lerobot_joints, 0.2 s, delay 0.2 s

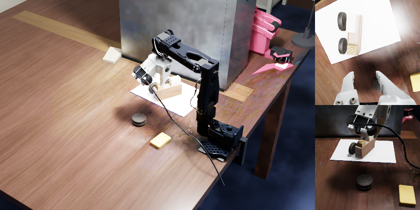R joints 6 -1 -10 92 -11, 215 -40 107, 8 -11 -99, -91 40 -11, 35. Camera -382 822 833, 45 -65 -62, -82 -57 0
{"j1.pos": 5.6, "j2.pos": -0.5, "j3.pos": -10.3, "j4.pos": 92.0, "j5.pos": -11.5, "grip.pos": 29}

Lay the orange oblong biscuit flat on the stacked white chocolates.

{"j1.pos": -11.9, "j2.pos": -10.5, "j3.pos": 2.3, "j4.pos": 92.4, "j5.pos": -25.2, "grip.pos": 42}
